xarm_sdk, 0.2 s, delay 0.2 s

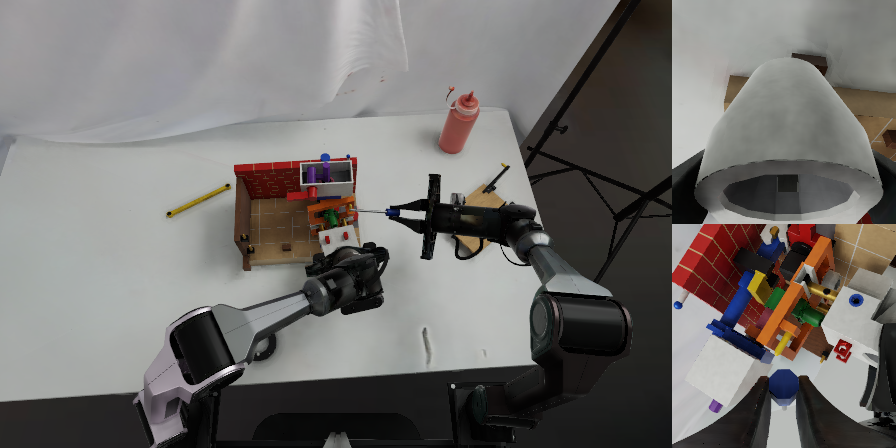R 361 -137 200, 32 87 -36, -86 10 -51, 14. L 297 -27 121, 48 11 -87, -20 98 1, 77. Camera -7 -10 940, 42 0 -91, -3 -100 -1
right.set_servo_cartesian([360.7, -136.8, 199.8, -125.8, 51.5, -49.7])
right.set_gripper_position(123)
left.set_servo_cartesian([296.6, -26.5, 120.9, 179.0, 29.3, -168.9])
left.set_gripper_position(658)

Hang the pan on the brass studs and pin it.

right.set_servo_cartesian([360.6, -136.6, 199.8, -125.8, 51.3, -49.7])
right.set_gripper_position(0)
left.set_servo_cartesian([312.8, -21.6, 120.9, 179.1, 29.2, -168.6])
left.set_gripper_position(313)
